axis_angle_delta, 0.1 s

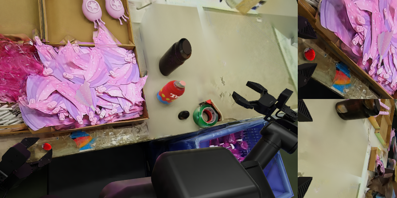R 379 -570 156, 73 36 -58, 46 -89 3, 108. L 166 271 54, 42 -42 -80, -72 -69 -2, 53. Camera 152 196 859, 21 -38 -90, -9 -92 37

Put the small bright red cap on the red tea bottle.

left position: 0.2 -0.9 -1.5; rotation: -0.44 0.09 0.89 2.3; gripper: 5.2
